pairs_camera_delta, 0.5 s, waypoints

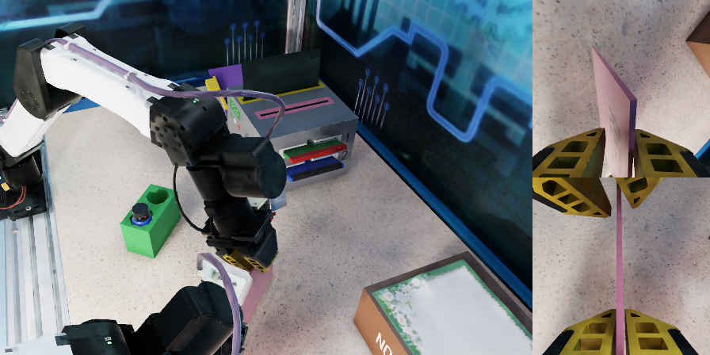R -51 205 623, 33 4 94, 91 27 -33, 2. L -15 131 671, 33 81 48, 83 -1 -55, 17. Camera 658, 3 -74 -67

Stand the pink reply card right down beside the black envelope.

R: position x=+0 y=+1 z=+0 rotation rx=-0.6 ry=-0.4 rz=+0.3 grip=-2 | L: position x=+1 y=-3 z=-3 rotation rx=-0.4 ry=+0.5 rz=-0.7 grip=+1
